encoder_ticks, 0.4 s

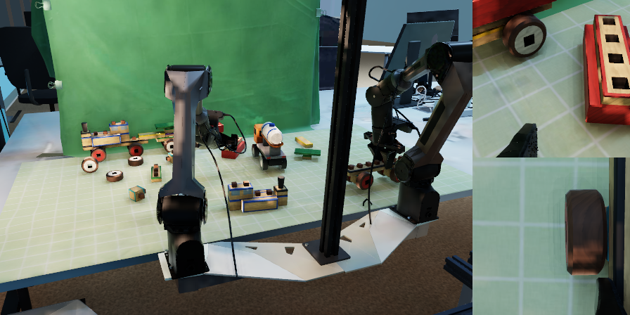R joints 0 70 -32 -15 54 94, 174 -349 68, 3 -24 -97, -100 -8 -1, 31. L joints -21 113 -59 21 -27 -13, 478 78 82, 77 -48 -42, -54 -84 -3, 96. Camera -689 424 499, 88 -31 -36, -33 -94 0
2042,2847,1681,1878,2664,3113,31,1810,3339,1378,2291,1741,1900,96

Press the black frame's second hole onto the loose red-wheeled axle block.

2041,2867,1698,1864,2633,3126,19,1810,3339,1378,2291,1741,1900,97
